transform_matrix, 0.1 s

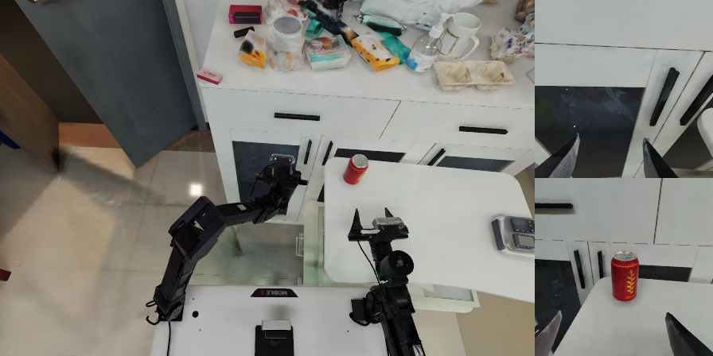R 249 -286 137, 100 6 -3, 6 -100 -3, 88. L 444 -31 84, 93 -13 -33, -14 -99 2, 51. Camera -107 41 949, 50 -2 -87, 0 -100 2
right matrix: 0.028 0.055 0.998 0.249 -0.027 -0.998 0.056 -0.286 0.999 -0.028 -0.027 0.137; gripper: 0.088
left matrix: 0.329 -0.136 0.934 0.444 -0.030 -0.991 -0.134 -0.031 0.944 0.016 -0.330 0.084; gripper: 0.051

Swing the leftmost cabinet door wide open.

left matrix: 0.384 -0.161 0.909 0.470 -0.053 -0.987 -0.152 -0.081 0.922 0.010 -0.388 0.074; gripper: 0.044
